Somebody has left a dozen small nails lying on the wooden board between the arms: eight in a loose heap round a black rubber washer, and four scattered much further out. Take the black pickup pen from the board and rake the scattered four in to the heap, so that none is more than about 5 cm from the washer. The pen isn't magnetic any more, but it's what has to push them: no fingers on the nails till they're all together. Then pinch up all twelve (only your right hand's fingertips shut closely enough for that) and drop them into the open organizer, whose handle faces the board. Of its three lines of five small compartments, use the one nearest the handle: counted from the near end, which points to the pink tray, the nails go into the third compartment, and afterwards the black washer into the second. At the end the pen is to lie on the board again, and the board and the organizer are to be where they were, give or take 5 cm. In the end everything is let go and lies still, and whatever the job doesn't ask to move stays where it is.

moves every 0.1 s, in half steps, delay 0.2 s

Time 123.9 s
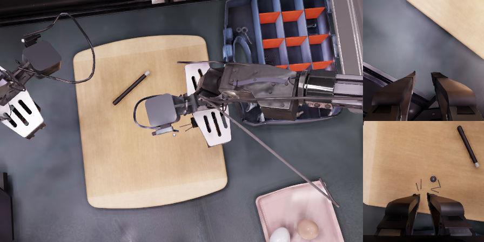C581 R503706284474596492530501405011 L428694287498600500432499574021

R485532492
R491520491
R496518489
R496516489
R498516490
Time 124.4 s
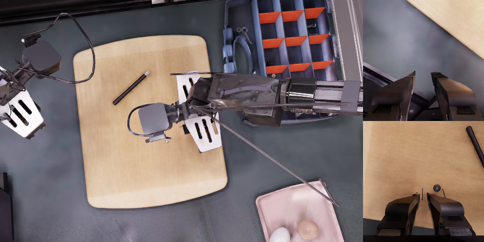C581 R501713284472596492530501404011 L428694287498600500432499574021

R498508490
R498508490
R497508491
R497512491
R498512490
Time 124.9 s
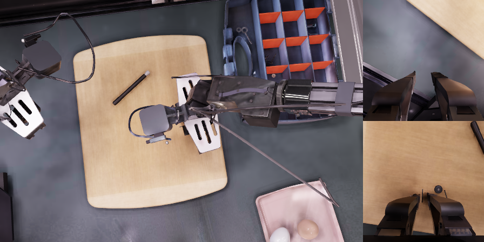C581 R501717284472596492530501405011 L428694287498600500432499574021

R498506490
R501506490
R503506490
R503506490
R503506490
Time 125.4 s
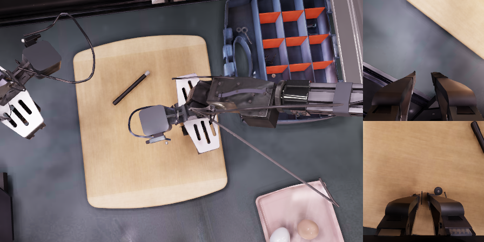C581 R500717284471595492530501405011 L428694287498600500432499574021

R504506488
R503506490
R503506490
R504508488
R503506490
R503508490
R501504490
R501504490500498498489
R503506490500498498489
R504506488
R504506488
R504504488
R504506488
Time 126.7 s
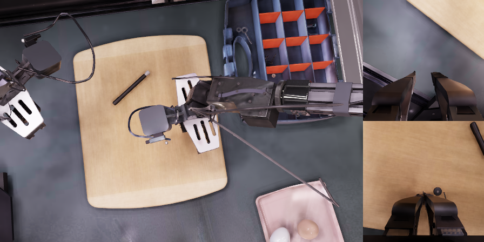C581 R500717284471595493530502405000 L428694287498600500432499574021

R503478490
R505448491500494498500
R523438508500492500500
R532426529501492506500
R531438533501496508500
R544452547
R549456548499500504500
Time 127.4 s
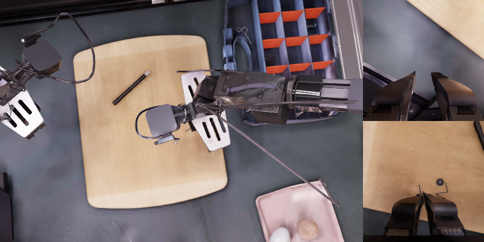C581 R506711286474596491535500406000 L428694287498600500432499574021

R555454551501498504500
R558460555501498504500
R560464556
R561468554499498504500
R561472554
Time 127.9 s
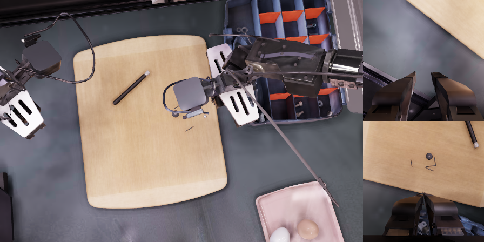C581 R519706296474596490538500407000 L428694287498600500432499574021

R563478554501498504500
R563482554
R563482554501498504500
R559486551
R552486544500498502500
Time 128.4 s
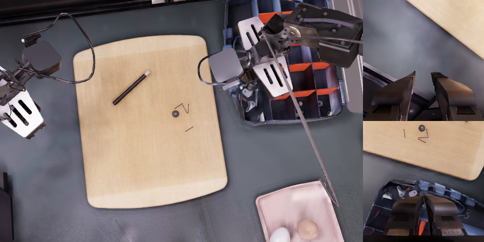C581 R533704308474596489541500409000 L428694287498600500432499574021

R541486535
R532494527
R525498522
R522500517
R516500515
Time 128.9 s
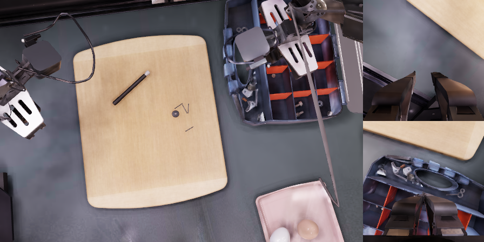C581 R542704315474596488542500409000 L428694287498600500432499574021

R512498512501500504500
R510498514
R512498512
R512498514
R508498511
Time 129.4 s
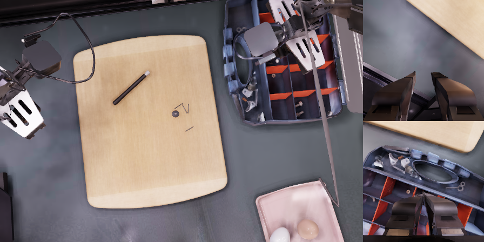C581 R545705317474596488543500410000 L428694287498600500432499574021

R505496507
R504494503
R500494502
R502494502
R500494502
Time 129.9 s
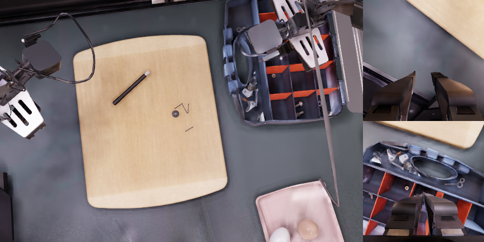C581 R547706318473596488543500409000 L428694287498600500432499574021

R500494502
R500494502
R500494502
R500496502
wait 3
R500520500
R500540500
R500536500498498498514
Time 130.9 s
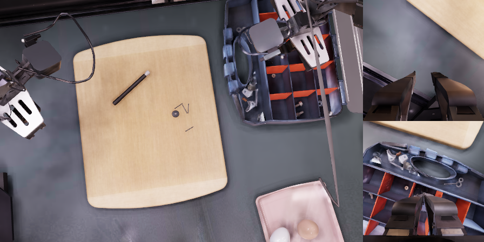C581 R546705319472595488542501409000 L428694287498600500432499574021

R502524498498500498512
R502514498498500498508
R502512498
R502510498
R502510498
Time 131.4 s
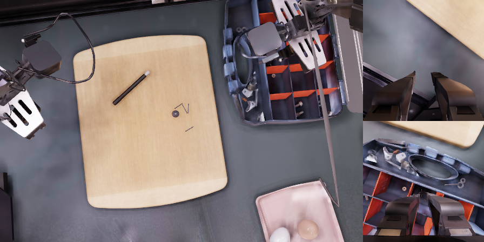C581 R546709319472595489543502410011 L428694287498600500432499574021

R499464494498496498500
R493420493498494500500
R467420477502494502500
R445446463504494503500
R433472447504492503500
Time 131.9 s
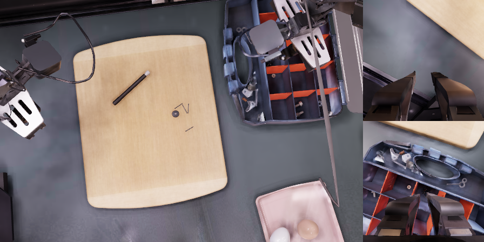C581 R546702317474596486544498410011 L428694287498600500432499574021

R430484443504492503500
R429492445504494503500
R427496445502494502500
R443496461502494502500
R443496459504494503500
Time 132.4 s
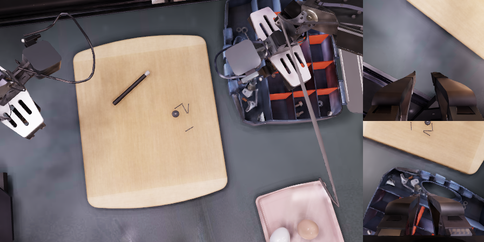C581 R533700305475596485547499412011 L428694287498600500432499574021

R438496456
R427496445502494502500
R444494457502494502500
R444496457502494502500
R436494452
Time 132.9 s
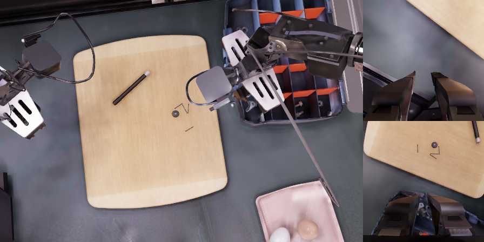C581 R523702296476596485550499414011 L428694287498600500432499574021

R430496443501494504500
R442492453501494504500
R442498455503494505500
R438502452
R433502446501494504500
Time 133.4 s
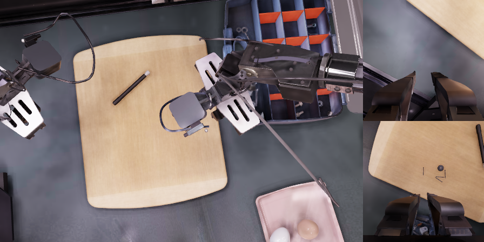C581 R512703287476596484552499415011 L428694287498600500432499574021

R450520458501494504500
R467532477
R479536491
R483532491
R490520488
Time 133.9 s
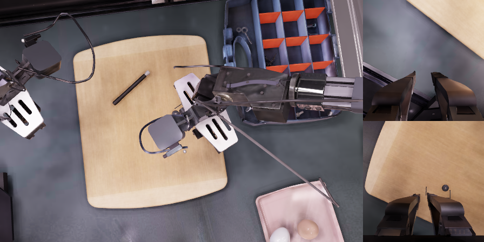C581 R504710280476596485554500416011 L428694287498600500432499574021

R494518489
R496516489
R498516490
R498508490
R495508491
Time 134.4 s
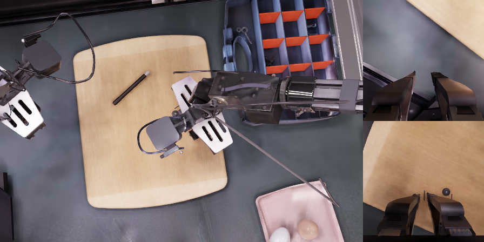C581 R503715280475596485554500416011 L428694287498600500432499574021

R496510489
R498512490
R498512490
R498506490
R500506490
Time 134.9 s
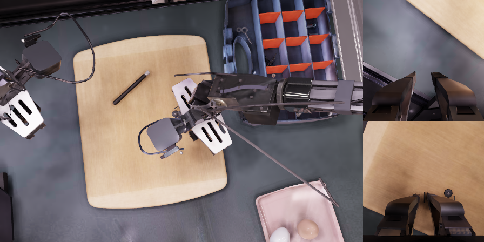C581 R503717280475596485553501415011 L428694287498600500432499574021

R501506490
R501506490
R501504490
R501506490
R501504490
R501506490
R501506490
R502506488
R501504490
R501504490
R501504490500498498489
R501506490500498498489
R504508488
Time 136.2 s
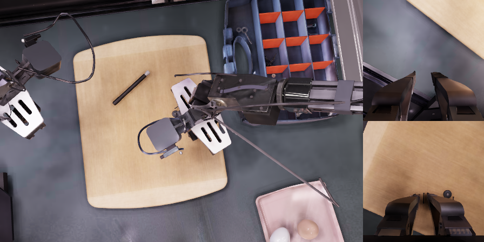C581 R502717281474595485553501415004 L428694287498600500432499574021

R502506488
R504506488
R503506490
R503478490
R505450491500494498500
R523438509500494500500
R530430531501494506500
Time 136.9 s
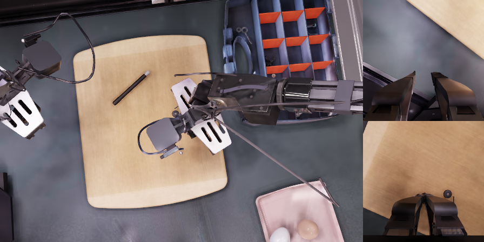C581 R505717280477596484554499416000 L428694287498600500432499574021

R529440537503498507500
R540454546
R547458548501498504500
R553456552
R554460557501498504500
